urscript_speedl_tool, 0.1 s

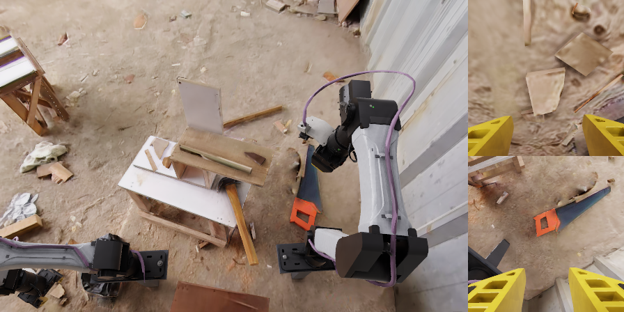R 235 622 386, -9 97 23, 62 -13 77, 35. L -636 1074 125, 0 100 -2, 45 2 89, 56. Camera 1132, 0 85 53, 100 0 0

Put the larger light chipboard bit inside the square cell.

speedl(in_tool([0.000, 0.000, 0.000, 0.00, 0.00, 0.00]), a=5) # right
rq_move(161) # right
speedl(in_tool([0.000, 0.000, 0.000, 0.00, 0.00, 0.00]), a=5) # left
rq_move(102) # left
